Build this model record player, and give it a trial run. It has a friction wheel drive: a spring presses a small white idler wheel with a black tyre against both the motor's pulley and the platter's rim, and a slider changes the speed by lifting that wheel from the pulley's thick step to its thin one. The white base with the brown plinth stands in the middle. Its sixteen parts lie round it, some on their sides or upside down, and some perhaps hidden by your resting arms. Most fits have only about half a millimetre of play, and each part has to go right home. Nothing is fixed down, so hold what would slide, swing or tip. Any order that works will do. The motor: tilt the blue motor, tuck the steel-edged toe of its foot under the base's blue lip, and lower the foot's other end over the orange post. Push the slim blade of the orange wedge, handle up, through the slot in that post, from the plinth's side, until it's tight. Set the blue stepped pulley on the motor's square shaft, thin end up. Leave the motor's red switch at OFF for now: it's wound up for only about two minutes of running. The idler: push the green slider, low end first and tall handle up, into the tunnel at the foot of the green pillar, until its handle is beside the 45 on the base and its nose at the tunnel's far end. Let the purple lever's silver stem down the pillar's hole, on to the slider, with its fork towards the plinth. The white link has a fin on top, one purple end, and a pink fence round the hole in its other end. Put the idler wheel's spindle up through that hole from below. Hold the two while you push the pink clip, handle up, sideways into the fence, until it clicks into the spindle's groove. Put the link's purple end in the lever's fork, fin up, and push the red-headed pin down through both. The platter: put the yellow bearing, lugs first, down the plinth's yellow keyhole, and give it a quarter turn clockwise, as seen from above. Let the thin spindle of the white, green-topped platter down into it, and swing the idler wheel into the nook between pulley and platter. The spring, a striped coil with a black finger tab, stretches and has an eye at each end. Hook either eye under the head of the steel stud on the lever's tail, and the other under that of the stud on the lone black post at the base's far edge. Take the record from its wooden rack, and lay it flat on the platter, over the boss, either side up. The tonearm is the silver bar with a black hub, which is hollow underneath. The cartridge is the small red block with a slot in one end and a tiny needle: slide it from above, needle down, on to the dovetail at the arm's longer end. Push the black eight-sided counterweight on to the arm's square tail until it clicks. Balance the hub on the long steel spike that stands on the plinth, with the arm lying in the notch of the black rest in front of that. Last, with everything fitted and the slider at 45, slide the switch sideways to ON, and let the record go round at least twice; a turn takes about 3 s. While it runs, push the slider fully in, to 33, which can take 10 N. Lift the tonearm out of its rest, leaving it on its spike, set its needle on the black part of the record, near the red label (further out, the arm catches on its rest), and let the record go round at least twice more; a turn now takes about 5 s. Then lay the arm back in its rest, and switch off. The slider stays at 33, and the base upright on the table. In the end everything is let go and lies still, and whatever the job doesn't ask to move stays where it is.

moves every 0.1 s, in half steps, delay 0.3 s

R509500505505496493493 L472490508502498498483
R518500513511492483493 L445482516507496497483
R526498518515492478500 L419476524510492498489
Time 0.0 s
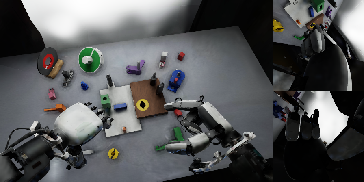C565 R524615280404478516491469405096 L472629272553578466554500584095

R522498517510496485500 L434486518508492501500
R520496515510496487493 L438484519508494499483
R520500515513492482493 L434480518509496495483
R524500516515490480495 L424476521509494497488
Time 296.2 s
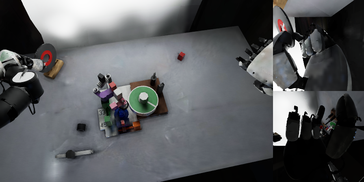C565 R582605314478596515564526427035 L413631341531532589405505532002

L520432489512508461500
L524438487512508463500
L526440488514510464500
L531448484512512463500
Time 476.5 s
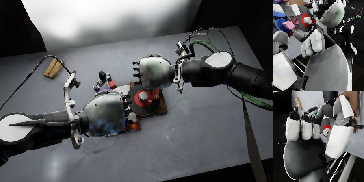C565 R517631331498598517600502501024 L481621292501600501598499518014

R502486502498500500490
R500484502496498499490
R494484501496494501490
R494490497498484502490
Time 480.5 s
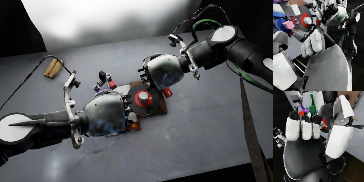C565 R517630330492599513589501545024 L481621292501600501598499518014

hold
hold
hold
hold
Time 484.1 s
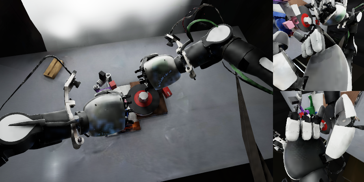C565 R516631331497599516589496546030 L481621292501600501598499518014

hold
hold
hold
hold
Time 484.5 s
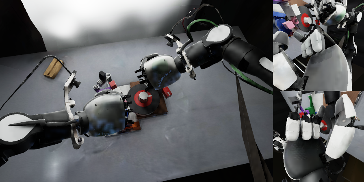C565 R516631331497599516589496546030 L481621292501600501598499518014

hold
hold
hold
hold
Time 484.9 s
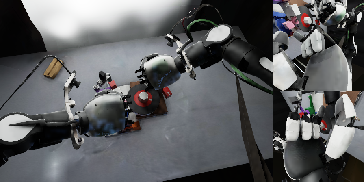C565 R516631331497599516589496546030 L481621292501600501598499518014

hold
hold
hold
hold
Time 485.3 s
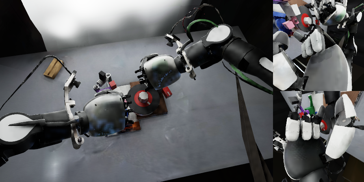C565 R516631331497599516589496546030 L481621292501600501598499518014

hold
hold
hold
hold
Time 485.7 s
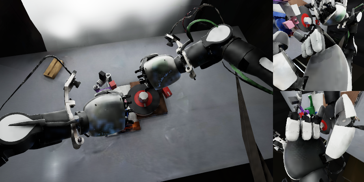C565 R516631331497599516589496546030 L481621292501600501598499518014

hold
hold
hold
hold
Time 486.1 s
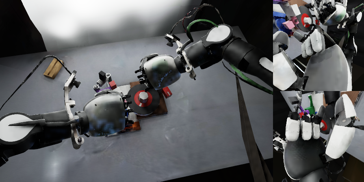C565 R516631331497599516589496546030 L481621292501600501598499518014

hold
hold
hold
hold
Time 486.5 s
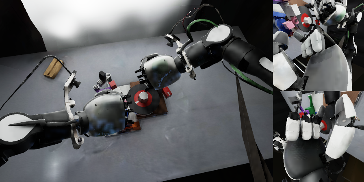C565 R516631331497599516589496546030 L481621292501600501598499518014

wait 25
R500482500
R498462500
R507448497499506504500
R517438496499512508500
R540458488497524510505
R559476485494534511505
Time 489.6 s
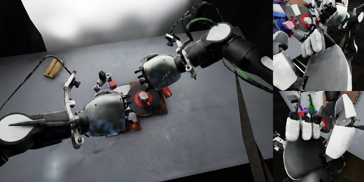C565 R516629330498599514589495545030 L481621292501600501598499518014

R566486482493534509505 L523482506
R565492484493532507500 L547464511
R555492486495528505500 L558450519
R551492485495528507505 L574478519503504494500
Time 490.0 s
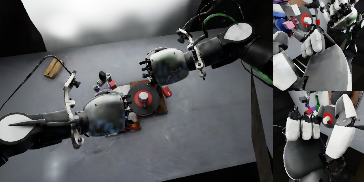C565 R521621327492599511595504531031 L480621292500600500598500519014

R551492484495528507505 L576512522
R549494483493526505500 L568530518
R549494485493526505505 L547552511
R549492485495528507505 L532570505
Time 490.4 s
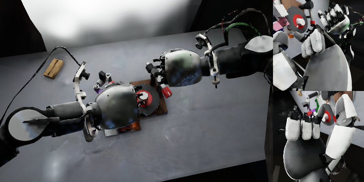C565 R530619324489599509599510513031 L489616295501600500598499520014

R547492483495526507500 L518580501
R556492480493532507505 L508554499
R562490477491536509505 L504524499
R571490474488540510505 L502506498
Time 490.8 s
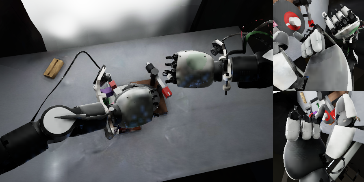C565 R536618322485599507599515498032 L498623298503600502598497518014

R573490475489540508500
R573490473489540508500
R571490472489540508500
R565492471489538508500
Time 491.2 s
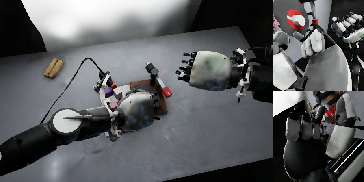C565 R545616318479598506595522476033 L498630297501600500598499518014

R556494476491532507500
R546496479491524507500
R526496486495514503500
R522496491498512502500
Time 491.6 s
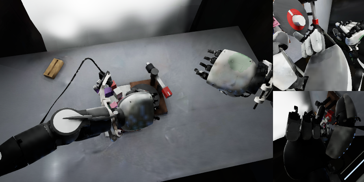C565 R559614314474596506582525448033 L498630297501600500598499518014

R518496491497512504500
R518498489495510503500
R518496491495510503500
R517496495497510504500
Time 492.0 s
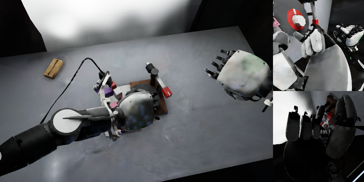C565 R564613312472596506575526439033 L498630297501600500598499518014

R515496494497510504500
R515496492498508502500
R511496494500506502500
R507498497
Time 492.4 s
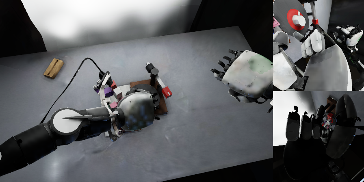C565 R567613310470595506570526433033 L498630297501600500598499518014

hold
hold
hold
hold
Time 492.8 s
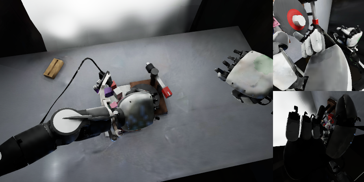C565 R569612309469595506567526431033 L498630297501600500598499518014

hold
hold
hold
hold
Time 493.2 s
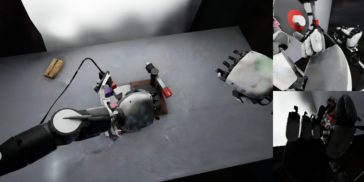C565 R569613309469595506567527431033 L498630297501600500598499518014

hold
hold
hold
hold
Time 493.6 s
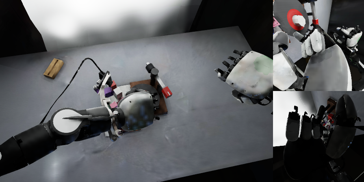C565 R569613309469595506567527431033 L498630297501600500598499518014

hold
hold
hold
hold
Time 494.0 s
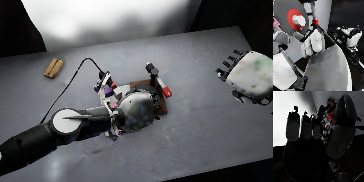C565 R569612309469595506567527431033 L498630297501600500598499518014

hold
hold
hold
hold
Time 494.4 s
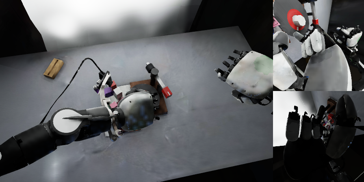C565 R569612309469595506567527431033 L498630297501600500598499518014

hold
hold
hold
hold
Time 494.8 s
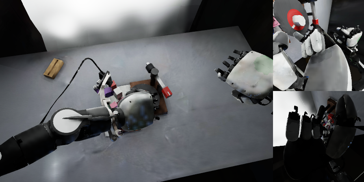C565 R569612309469595506567527431033 L498630297501600500598499518014

hold
hold
hold
hold
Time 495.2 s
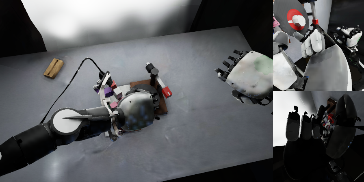C565 R569612309469595506567527431033 L498630297501600500598499518014

hold
L490522488
L481542479
L479542477
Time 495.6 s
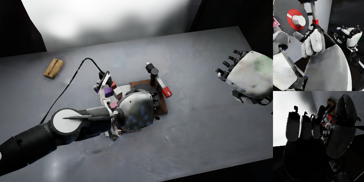C565 R569612309469595506567527431033 L498630297501600500598499518014

L481540479
L484536483
L486536484
L488532484
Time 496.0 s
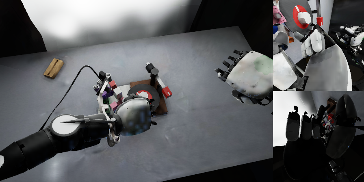C565 R569612309469595506567527431033 L497635295502600500598498518014

L492536487493500503500
L492540487493498505500
L492544487493498505500
L490550486493498507500
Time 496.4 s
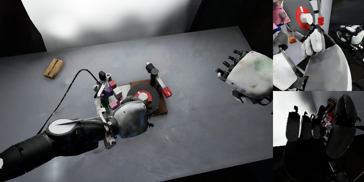C565 R569612309469595506567527431033 L495637295503600503598496517014

L490548486493498509500
L490552486493496509496
L488558486492496511500
L484556485492496511500
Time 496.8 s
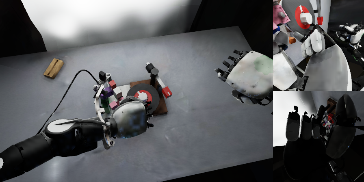C565 R569612309469595506567527431033 L496637295506600504598493516014

L474560484490492515500
L478554485492494515495
L478552485492494515500
L476552484490494515500
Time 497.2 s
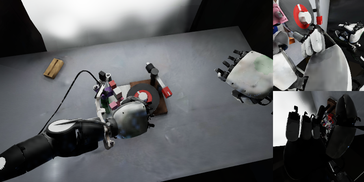C565 R569612309469595506567527431033 L497637295508600505598491515012

L472550486490492513500
L472550486490492513500
L472550486490492513500
L472548486490492513500
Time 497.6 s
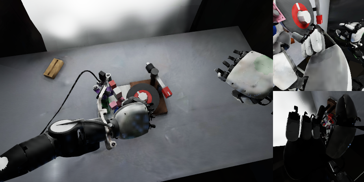C565 R569612309469595506567527431033 L498638295508600506599492514005

L472550486490492513500
L472550486490492513500
L472548486490492515500
L468550483490494515500
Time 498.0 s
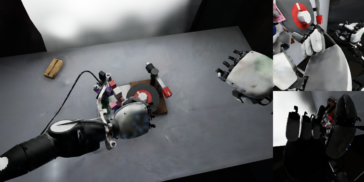C565 R569612309469595506567527431033 L498638295508600505599491514005

L464550482490494513500
L460550482490492513500
L454550481488492512500
L454548483488492512500
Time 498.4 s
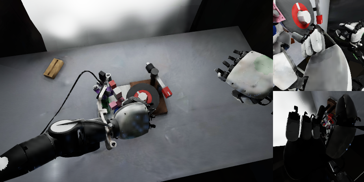C565 R569612309469595506567527431033 L498638295508600506599492514005

L500500500500500500500
L500500500
L494506497
L492508497
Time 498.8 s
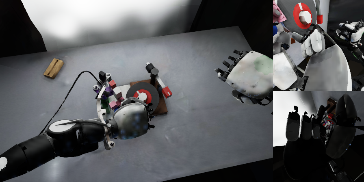C565 R569612309469595506567527431033 L497638295508599506599491513005

L494508497
L497508495
L497508495
L500504498
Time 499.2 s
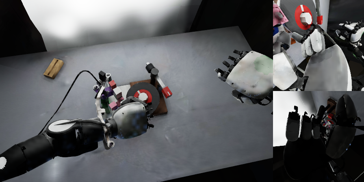C565 R569612309469595506567527431033 L497638295508599506599491514005

hold
hold
hold
hold
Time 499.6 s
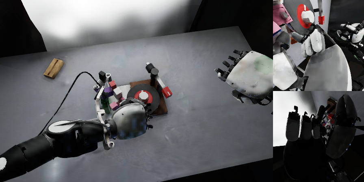C565 R569612309469595506567527431033 L496639295507600505599492515005

hold
hold
hold
hold
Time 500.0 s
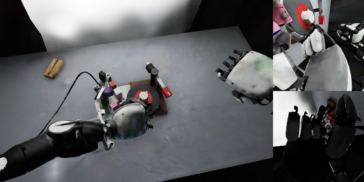C565 R569612309469595506567527431034 L496639295507600505599492515005

hold
hold
hold
hold
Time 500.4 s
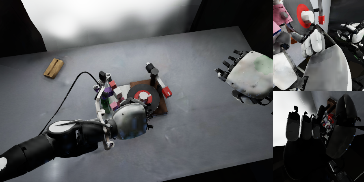C565 R569612309469595506567527431034 L496639295507600505599492515005

hold
hold
hold
hold
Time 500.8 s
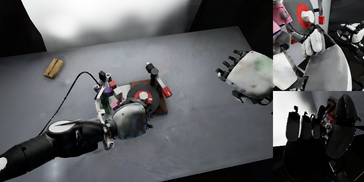C565 R569612309469595506567527431034 L496639295507600505599492515005

hold
hold
hold
hold
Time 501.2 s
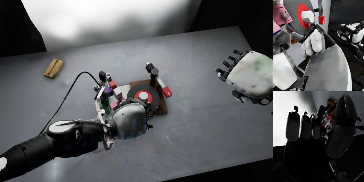C565 R569612309469595506567527431034 L496639295507600505599493515005

hold
hold
hold
hold
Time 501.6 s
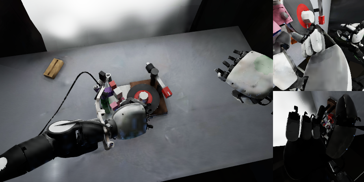C565 R569612309469595506567527431034 L496639295507600505599493515005

hold
hold
hold
hold
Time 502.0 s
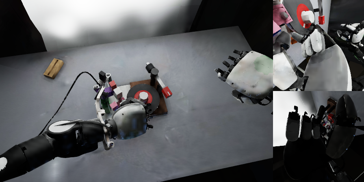C565 R569612309469595506567527431034 L496639295507600505599493515005

hold
hold
L501494496
L503488494
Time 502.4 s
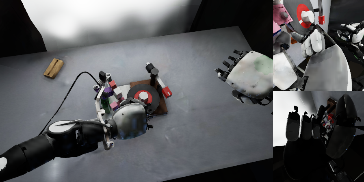C565 R569612309469595506567527431034 L496639295507600505599493515005

L503486494
L500490490498500502500
L493494491497498504500
L491494491497496504500
